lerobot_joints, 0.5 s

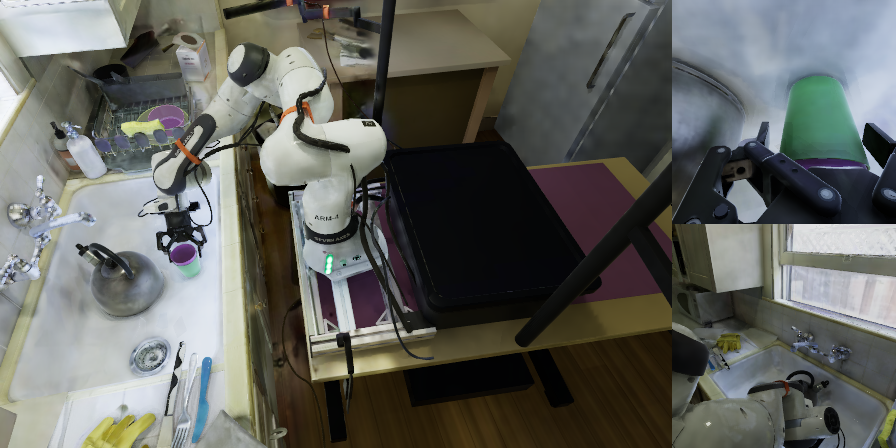R joints -84 79 44 -104 -34 133 -119, 436 -182 47, -2 62 -78, -100 -5 -2, 88. Camera 81 607 1058, -11 -64 -76, -99 17 0
{"j1.pos": -84.0, "j2.pos": 79.3, "j3.pos": 44.3, "j4.pos": -104.5, "j5.pos": -34.4, "j6.pos": 133.4, "j7.pos": -119.0, "grip.pos": 100}

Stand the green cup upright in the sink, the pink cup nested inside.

{"j1.pos": -88.5, "j2.pos": 72.6, "j3.pos": 49.5, "j4.pos": -106.3, "j5.pos": -30.2, "j6.pos": 125.1, "j7.pos": -121.2, "grip.pos": 100}
